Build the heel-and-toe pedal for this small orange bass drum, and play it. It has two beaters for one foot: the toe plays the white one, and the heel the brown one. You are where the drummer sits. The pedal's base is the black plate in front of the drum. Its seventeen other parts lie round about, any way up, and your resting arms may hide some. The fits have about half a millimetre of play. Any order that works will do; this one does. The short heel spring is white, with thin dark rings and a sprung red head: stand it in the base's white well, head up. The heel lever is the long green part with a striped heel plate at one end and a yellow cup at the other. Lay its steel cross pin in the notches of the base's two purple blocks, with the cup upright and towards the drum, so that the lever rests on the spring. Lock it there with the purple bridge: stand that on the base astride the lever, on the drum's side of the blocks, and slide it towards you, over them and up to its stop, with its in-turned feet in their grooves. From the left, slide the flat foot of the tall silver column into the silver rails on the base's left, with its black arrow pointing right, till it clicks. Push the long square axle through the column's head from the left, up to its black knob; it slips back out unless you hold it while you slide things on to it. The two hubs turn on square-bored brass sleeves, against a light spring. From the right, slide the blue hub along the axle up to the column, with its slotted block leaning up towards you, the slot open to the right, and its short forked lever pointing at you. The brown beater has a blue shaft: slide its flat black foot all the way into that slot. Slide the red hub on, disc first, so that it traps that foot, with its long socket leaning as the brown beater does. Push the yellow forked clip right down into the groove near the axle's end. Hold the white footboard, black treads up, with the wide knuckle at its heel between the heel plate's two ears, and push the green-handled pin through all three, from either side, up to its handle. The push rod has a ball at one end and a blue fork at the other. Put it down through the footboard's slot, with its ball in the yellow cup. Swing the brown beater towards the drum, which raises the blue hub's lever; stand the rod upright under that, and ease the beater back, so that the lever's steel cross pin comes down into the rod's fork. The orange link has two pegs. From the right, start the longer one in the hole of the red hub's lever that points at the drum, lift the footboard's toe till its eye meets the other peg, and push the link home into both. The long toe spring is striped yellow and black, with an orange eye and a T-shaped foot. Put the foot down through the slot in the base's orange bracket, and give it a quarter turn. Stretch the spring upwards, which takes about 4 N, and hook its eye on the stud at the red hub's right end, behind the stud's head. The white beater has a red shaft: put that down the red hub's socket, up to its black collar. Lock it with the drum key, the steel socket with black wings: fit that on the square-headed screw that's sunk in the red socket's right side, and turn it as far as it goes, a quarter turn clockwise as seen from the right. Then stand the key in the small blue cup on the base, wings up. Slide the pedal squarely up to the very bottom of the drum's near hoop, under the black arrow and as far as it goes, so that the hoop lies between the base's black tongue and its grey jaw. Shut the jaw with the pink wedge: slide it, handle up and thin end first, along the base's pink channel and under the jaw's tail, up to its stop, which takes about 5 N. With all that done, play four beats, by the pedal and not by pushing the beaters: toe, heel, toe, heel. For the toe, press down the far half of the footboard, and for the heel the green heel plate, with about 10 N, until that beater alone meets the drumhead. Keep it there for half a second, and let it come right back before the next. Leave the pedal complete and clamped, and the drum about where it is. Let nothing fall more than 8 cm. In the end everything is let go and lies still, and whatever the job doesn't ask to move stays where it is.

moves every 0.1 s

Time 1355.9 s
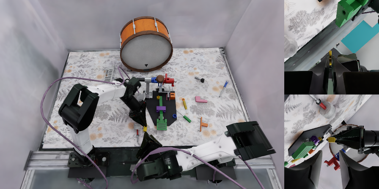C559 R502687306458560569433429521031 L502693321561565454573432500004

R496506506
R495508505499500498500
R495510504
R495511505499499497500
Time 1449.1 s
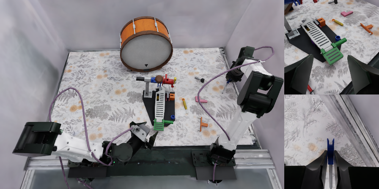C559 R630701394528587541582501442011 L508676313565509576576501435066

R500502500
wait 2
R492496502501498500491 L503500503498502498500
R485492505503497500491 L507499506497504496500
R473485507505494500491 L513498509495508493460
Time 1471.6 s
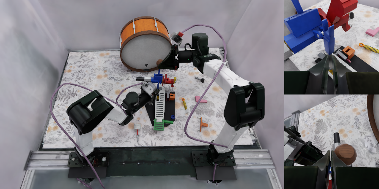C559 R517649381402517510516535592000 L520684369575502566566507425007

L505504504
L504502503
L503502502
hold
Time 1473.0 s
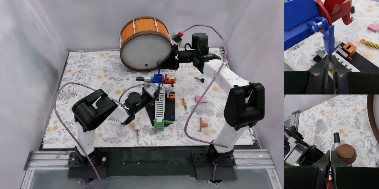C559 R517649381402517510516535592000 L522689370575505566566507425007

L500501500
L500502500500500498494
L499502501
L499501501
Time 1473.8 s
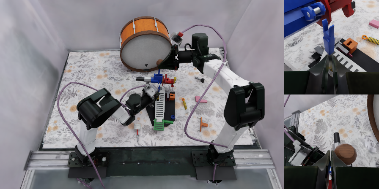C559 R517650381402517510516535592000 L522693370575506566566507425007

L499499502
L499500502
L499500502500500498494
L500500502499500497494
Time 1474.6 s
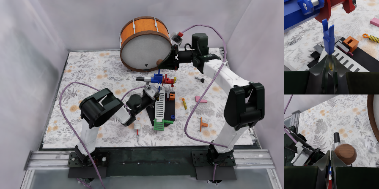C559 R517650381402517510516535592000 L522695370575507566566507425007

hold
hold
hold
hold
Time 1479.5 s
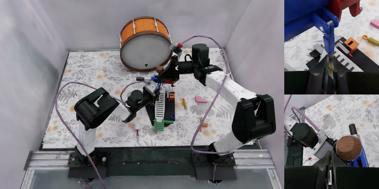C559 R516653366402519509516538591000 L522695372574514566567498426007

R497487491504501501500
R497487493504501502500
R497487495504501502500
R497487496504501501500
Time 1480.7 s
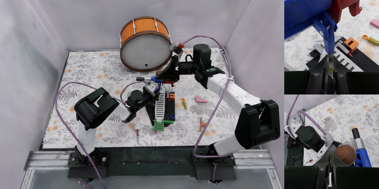C559 R515649364402517511516535592000 L522695372574514566567498426007

R500503501
R500503501
R500503501
R500503501
R500503500
R500503501
R500503501
R500503501
R500503500
R500502500
R500502500
R500502500
R500502500
R500502500
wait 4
L500500500500500500514
L500500500500500500513
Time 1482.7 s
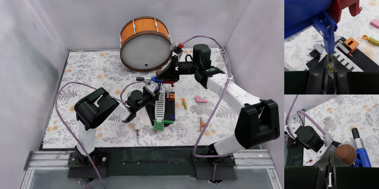C559 R515649364402517511517535592000 L522695372574514566567498426013

L500500499500500500511
hold
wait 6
L498500498
L496499496
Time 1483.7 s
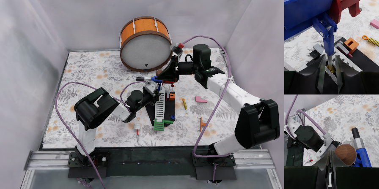C559 R515649364402517511517535592000 L522695372574514566567498426019

L490498490
L486498486
L483498483
L482497483
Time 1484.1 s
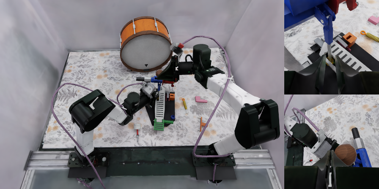C559 R515649364402517511517535592000 L518694367574515566567498426019

R500502497 L482497484
R499503494 L483497485
R499502494 L488497490
R498499493 L491498494
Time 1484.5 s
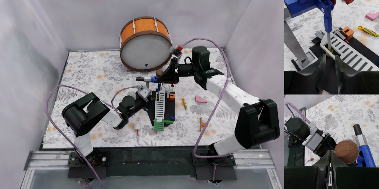C559 R515652363402518510517538591000 L513693363574514566567498426019

R499495492503500501500 L492500496
R499495490504500501500 L494502497
R499492489505500501500 L495502498
R499488491506500501500 L497501501
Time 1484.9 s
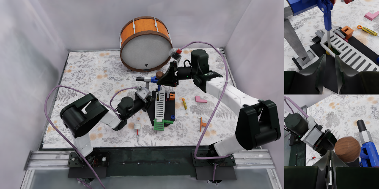C559 R514655360402519509516540590000 L512692361574514566567498426019

R499486492506501502500 L497502501
R499486492506501502500 L497503501
R499487492506501502500 L497503501
R498485493506500502500 L498503501
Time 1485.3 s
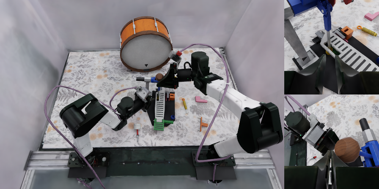C559 R514655358402519510517539590000 L512692361574513566567498426019

R498485494506500502500 L498503501
R499485495505500502500 L498503501
R499486496505500502500 L498503501
R499486497505500502500 L499503500
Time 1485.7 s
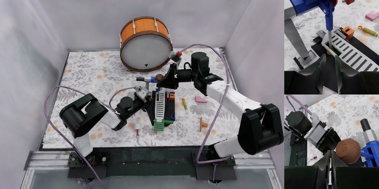C559 R514655357402519510517539591000 L511692362573513567568498426019

R499486497505500502500 L501503499
R499486497505500501500 L501503499
R500487497505500501500 L501503499
R500491499503500501500 L501503499
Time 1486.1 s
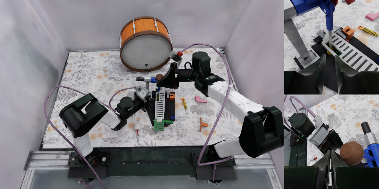C559 R514652356402518510516536592000 L511692362573513567568498426019

R500496500 L501503499
L501503499
L501502499
hold
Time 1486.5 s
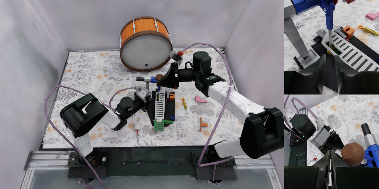C559 R514651356402517510516535592000 L511692362573513567568498426019

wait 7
R503499501 L499497496500503502500
R507497502 L498493493500504504500
R515496501 L493486482499509508500
R522495499 L487477474499512510500
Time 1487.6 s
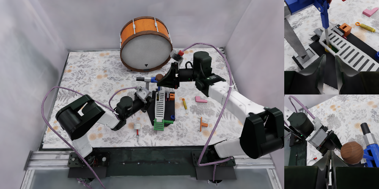C559 R515652357402518511517536592000 L511690359576516563563500423019

R528494497499500500500 L491479468498516513505
R529491494 L496490467496518516505
R529491497497501501500 L513511471493519519500
R528492501494504502500 L528520478493521520500
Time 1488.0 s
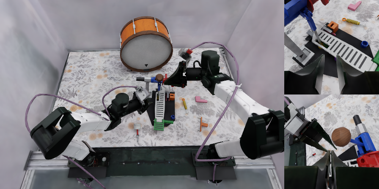C559 R523652358403519515521538590000 L509683351582523552552506415023

R529497508489508502500 L541516482494522518500
R528501512485511502500 L547514482496523517500
R520501507486508502500 L532512485496517513500
R520503509484509503500 L531511483497517512500
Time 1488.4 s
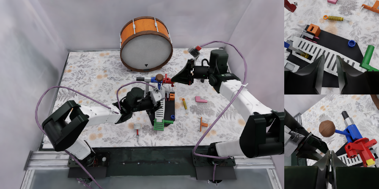C559 R532652363405519525531547583000 L523687346587538531530509405023

R522506513482511503500 L531510482497517512500
R519506512484510502500 L528506486498514509500
R523507515483512503500 L531505482498516509500
R525507516482514503500 L531507477497518510500
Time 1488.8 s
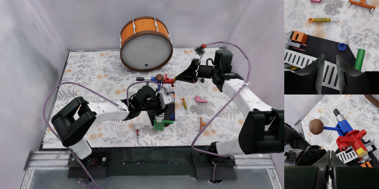C559 R538654367408521532538558572000 L532690342587547518516510402023

R521505513485511503500 L527505482497515508500
R524506515484513504500 L531505483497516508500
R526506516484514504500 L532508484497516508500
R523505514486512504500 L529506487497513507500
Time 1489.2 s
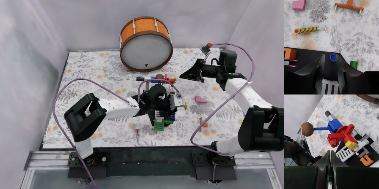C559 R545656371412523541544569557000 L542692339585553505500509400023

R524505514486512504500 L532507493497512506500
R523505513487512504500 L534509494497511505500
R524504513487512504500 L538508499497511504500
R526505514486514505500 L540512499497511504500
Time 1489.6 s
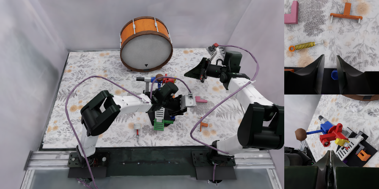C559 R551658375416525548548577543000 L554696339583556496490508401023

R529505515485515506500 L538515497496511505500
R526505513486513506500 L534513497497510504500
R530506513486515507500 L531514495497509504500
R533506514485516508500 L528516493496509504500
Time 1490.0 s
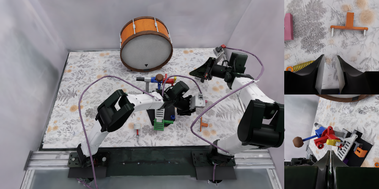C559 R559660379422528556548584525000 L565701340580559489482506402023

R537506515485518508500 L522511493497508503500
R536507514486517508500 L514508492497506503500
R530505512488514507500 L506504491497505503500
R524503509491512506500 L504498493498504501500
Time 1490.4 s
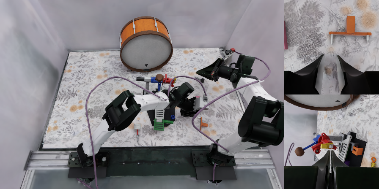C559 R569663382430531564544590505000 L569705340578560485478504403023

R520501508493510505500 L504495495498503500500
R518500507494509505500 L502496494
R516500506495507504500 L502496495
R515501506496506504500 L502496495
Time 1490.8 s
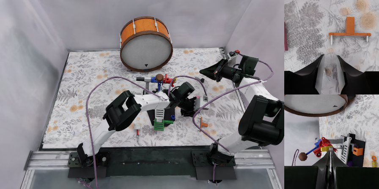C559 R574663383434532568540592496000 L569705340578560484477504403023

R513501505497505503500 L502496495
R513500505498505502500 L502496496
R513500504498505502500 L502497497
R512500504498505502500 L501500497
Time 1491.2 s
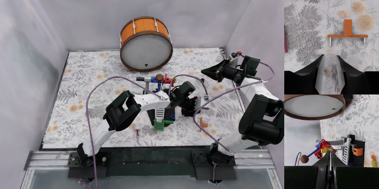C559 R576664384436532570537592491000 L570704339578560482476503403023

R510500503499503501500 L500501498
R507500503
R505500502
R505499502
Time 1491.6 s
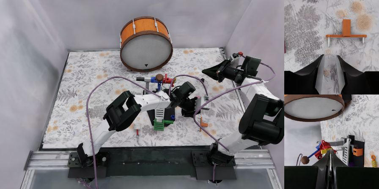C559 R577664384437533570536593489000 L570704338578560481475502403023

R505499502
R505499502
R504499502
R502499501
hold
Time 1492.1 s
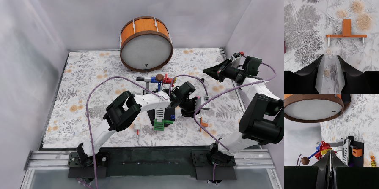C559 R578664385437533571536593489000 L570704338578560481475502403023

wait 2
L501501500
L502501498
L504503498
L506505498
L506505499
L508504501
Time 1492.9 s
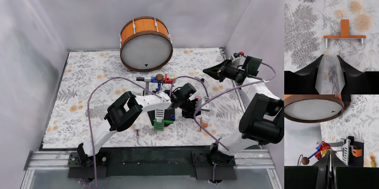C559 R578664385437533571536593489000 L571706337577561480474501403023

L509502502
L510500502
L509501502
L509503501501499498500
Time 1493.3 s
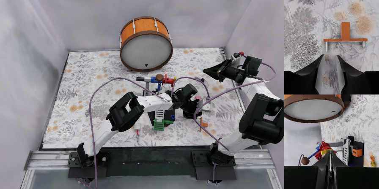C559 R578664385437533571536593489000 L573707337577561480474502404023

L509502502
L509503502
L510502502
L510500502
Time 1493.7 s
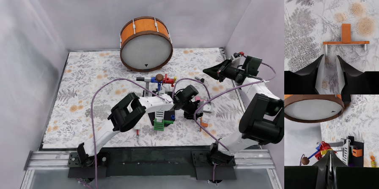C559 R578664385437533571536593489000 L574709336577560479473502404023

L510500502500498498500
L511501503500498498500
L509501504501497498500
L508501503501497498500
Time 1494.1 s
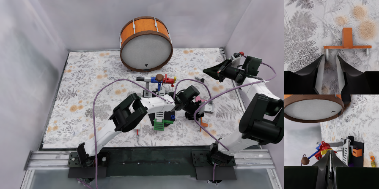C559 R578664385437533571536593489000 L576710336578560479473502404023

L507500502
L506500503
L504500503
L503500505
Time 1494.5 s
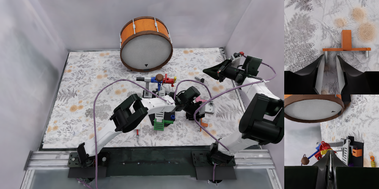C559 R578664385437533571536593489000 L577710335578559479473502404023

L503499505
L503499505
L503499504
L502499503
L502499502
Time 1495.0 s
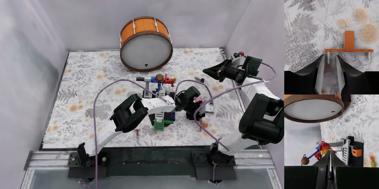C559 R578664385437533571536593489000 L578710336579559481475502403023

hold
hold
hold
hold
hold
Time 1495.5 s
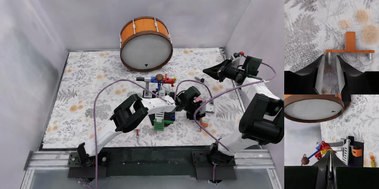C559 R578664385437533571536593490000 L578710337579559482476503403023

L499500500500501500476
L499500500500501500476
L499500499500501500486
L499500500500501500495
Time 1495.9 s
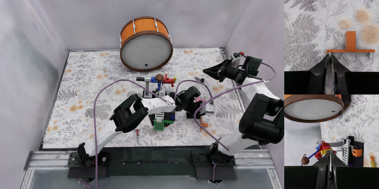C559 R578664385437532571536593490000 L578710337579559482476503403006

L499500500500501500495
L499500500500501500495
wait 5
L500500498
hold
hold
hold
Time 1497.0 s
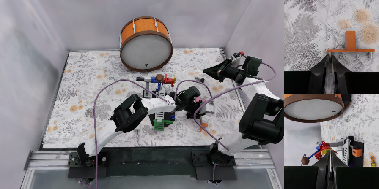C559 R578664385437532571536593490000 L578710337579559482475503403006

R502505499497501500500 L500496499
R503511497494502500500 L500491499
R506522492486503500500 L499481500
R509533488480504501500 L499472501
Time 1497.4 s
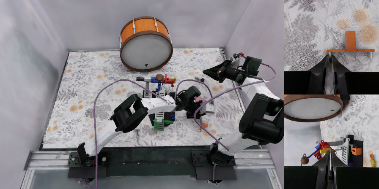C559 R579665384437535570536592486000 L578710336578560481475502403006

R511541482474505501536 L494464508503498497495
R511546477470505500536 L489458513506497494495
R508545471469504500530 L479455519510494489495
R506540469469503500500 L470453527513491485495
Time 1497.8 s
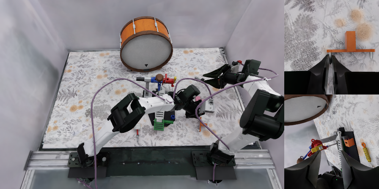C559 R581675379438549562533587464036 L574705336579559482475504403006

R504532472475502500500 L474457531514490485495
R503529470475501500500 L475457536516488483495
R502527467475501500500 L473459535517488483495
R502523470477501500500 L473466527515489485495
